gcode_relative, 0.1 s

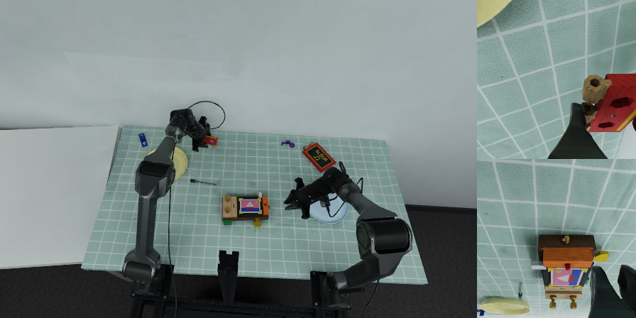R 251 -152 103, -6 49 -87, -99 -11 1, 15. L 532 179 73, 24 -29 -93, 94 -16 30, 48. Camera -141 30 1025, 53 1 -85, 6 -100 3

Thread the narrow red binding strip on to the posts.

T1 G91 G1 X0.0 Y0.0 Z0.0 A0.0 B0.0 C0.0 S15.8
T2 G91 G1 X-3.9 Y-4.6 Z1.6 A1.6 B-0.9 C-3.7 S36.5
